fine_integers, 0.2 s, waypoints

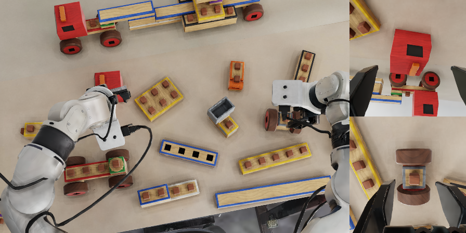R 333 -258 73, 4 26 -97, 98 -18 -1, 46. L 400 131 95, 43 0 -90, -14 99 -7, 80. Camera 70 17 929, 31 -3 -95, -10 -100 0
33321,-25835,7300,-22712,-18848,-2882,4640,39953,13134,9501,-2048,26851,-519,8018

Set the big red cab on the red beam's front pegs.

33315,-25836,7274,-22715,-18847,-2879,4724,40717,13396,8789,-1147,26528,-17,8020
